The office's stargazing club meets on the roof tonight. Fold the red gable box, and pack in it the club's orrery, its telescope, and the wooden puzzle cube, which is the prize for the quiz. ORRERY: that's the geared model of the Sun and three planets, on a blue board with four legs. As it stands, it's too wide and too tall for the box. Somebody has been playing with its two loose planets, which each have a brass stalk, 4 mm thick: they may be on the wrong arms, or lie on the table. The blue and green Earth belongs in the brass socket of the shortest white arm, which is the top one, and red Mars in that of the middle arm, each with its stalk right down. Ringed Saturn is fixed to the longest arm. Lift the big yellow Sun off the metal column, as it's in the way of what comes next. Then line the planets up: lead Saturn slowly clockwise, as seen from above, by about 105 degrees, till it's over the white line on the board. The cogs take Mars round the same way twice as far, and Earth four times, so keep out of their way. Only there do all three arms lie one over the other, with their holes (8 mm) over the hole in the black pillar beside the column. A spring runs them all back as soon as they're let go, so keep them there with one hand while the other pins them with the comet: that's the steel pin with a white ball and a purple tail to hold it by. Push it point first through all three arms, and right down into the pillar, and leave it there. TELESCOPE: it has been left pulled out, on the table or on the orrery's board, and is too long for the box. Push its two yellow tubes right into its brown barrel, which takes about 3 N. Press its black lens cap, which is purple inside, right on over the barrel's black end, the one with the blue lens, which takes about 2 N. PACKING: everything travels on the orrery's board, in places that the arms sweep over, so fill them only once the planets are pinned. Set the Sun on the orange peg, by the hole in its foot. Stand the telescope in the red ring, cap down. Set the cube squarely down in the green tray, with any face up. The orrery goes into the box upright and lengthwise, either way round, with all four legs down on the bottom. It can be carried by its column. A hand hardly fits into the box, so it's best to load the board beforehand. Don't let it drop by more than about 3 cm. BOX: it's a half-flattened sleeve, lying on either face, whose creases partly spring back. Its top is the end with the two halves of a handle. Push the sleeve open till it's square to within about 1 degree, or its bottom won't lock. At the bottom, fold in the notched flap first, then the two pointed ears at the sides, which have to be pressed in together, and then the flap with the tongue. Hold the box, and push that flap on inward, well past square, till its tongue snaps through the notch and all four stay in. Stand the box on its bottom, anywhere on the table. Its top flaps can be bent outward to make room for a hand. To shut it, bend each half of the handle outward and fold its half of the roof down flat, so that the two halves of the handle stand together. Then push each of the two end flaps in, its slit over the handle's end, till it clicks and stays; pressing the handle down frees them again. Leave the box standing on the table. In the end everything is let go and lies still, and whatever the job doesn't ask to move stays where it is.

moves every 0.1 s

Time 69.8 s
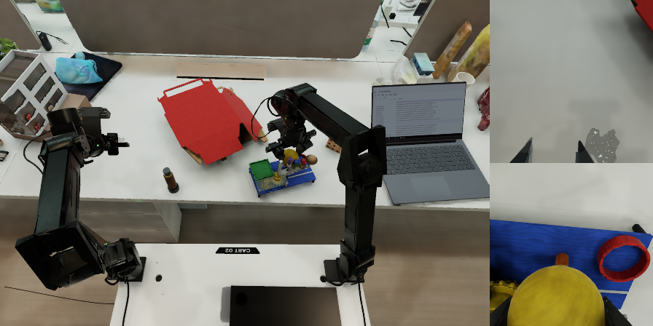C559 R537704379505599489592500539059 L402681378501577564600500499030

R499500499
R499500500
R499502500
R498503500
R498506500
R499509500
R499509501
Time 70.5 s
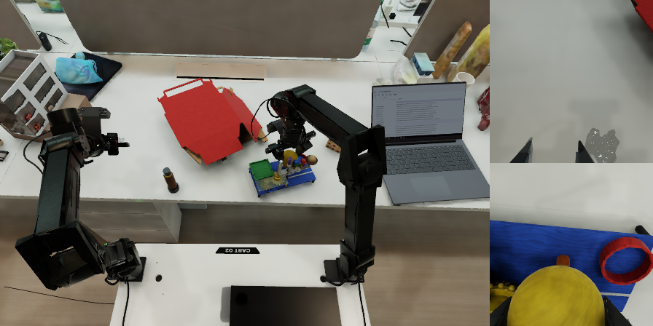C559 R536705379505599489592500539059 L402681378501577564600500499030

R499509501
R499510500
R499510500
R498510500
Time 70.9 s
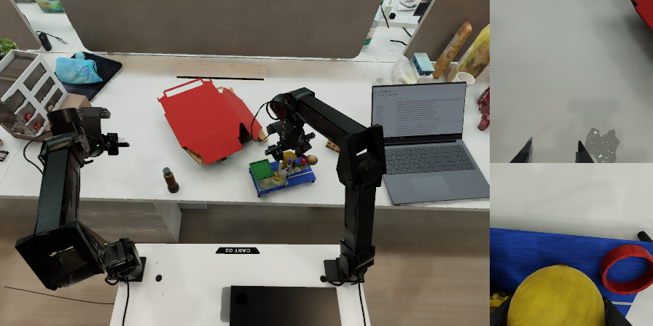C559 R537708379505599490592499539059 L402681378501577564600500499030

R499510500
R499508500
R499505500
R499503500
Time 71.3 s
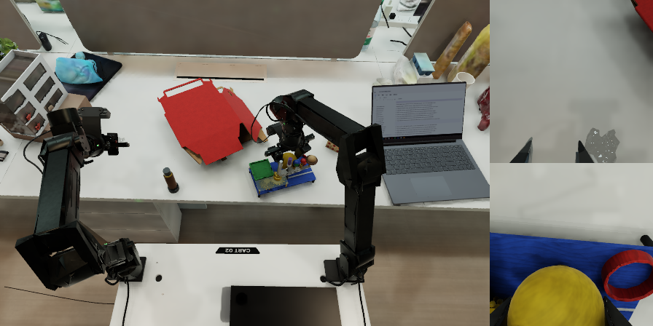C559 R537709379505599490592499539059 L402681378501577564600500499030

R499503499
R499503499
R499503500
R499502500
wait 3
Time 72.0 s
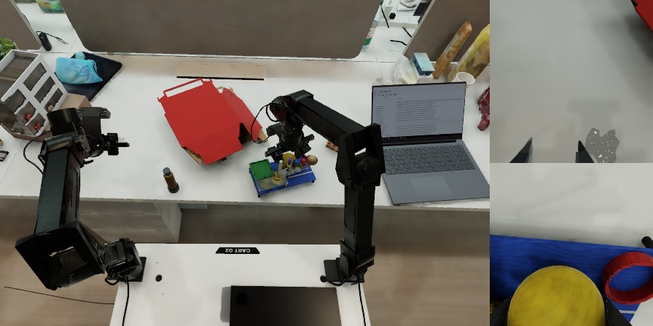C559 R536710379505599489592500539059 L402681378501577564600500499030

R499500500500500500514
R499500500500500500510
R500494501501500500505
R501488502
